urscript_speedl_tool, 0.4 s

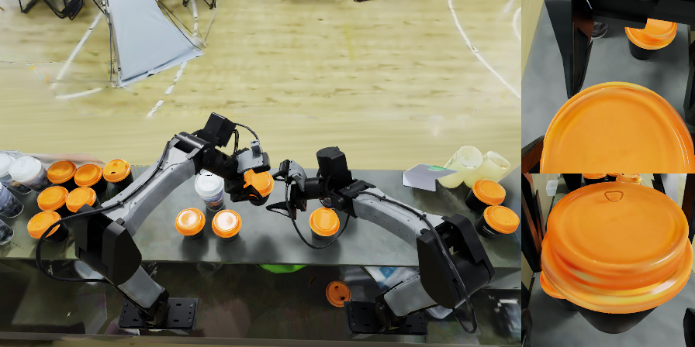R 23 705 418, -92 37 13, 14 2 99, 97. L -22 673 430, 67 74 5, 9 -1 -100, 88. Camera 890, -1 83 56, 100 2 0

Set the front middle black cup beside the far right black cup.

speedl(in_tool([-0.002, 0.001, 0.047, 0.00, 0.00, 0.00]), a=5) # right
rq_move(0) # right
speedl(in_tool([0.000, 0.000, 0.000, 0.00, 0.00, 0.00]), a=5) # left
rq_move(28) # left
